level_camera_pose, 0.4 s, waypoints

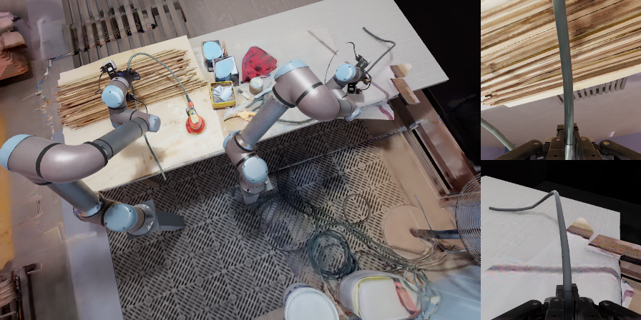R 664 1115 803, 64 66 40, 62 -13 -78, 11. L -557 1006 760, -13 54 83, -99 -15 -6, 10. Camera 1247, 0 96 28, 100 0 0
R666779451564566540562487422011 L361751440487554583401485494010

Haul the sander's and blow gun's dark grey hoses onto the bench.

R671791471549581533568488427000 L359766460508572568411475537000
